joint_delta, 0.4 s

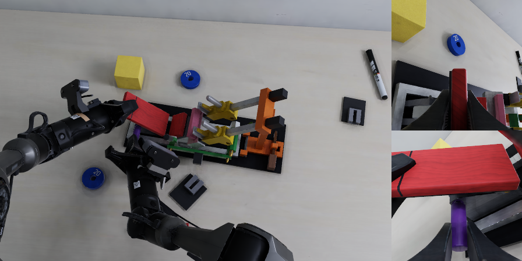R joints 69 139 -86 75 -48 6, 353 157 54, 89 29 -35, -6 -70 -71, 14. L joints 0 106 -43 64 -41 -93, 412 177 110, 66 -57 -48, -4 -67 74, 14. Camera -1 -14 951, 40 4 -91, 10 -99 0

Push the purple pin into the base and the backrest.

R496502496497503497486 L503494499501497503486
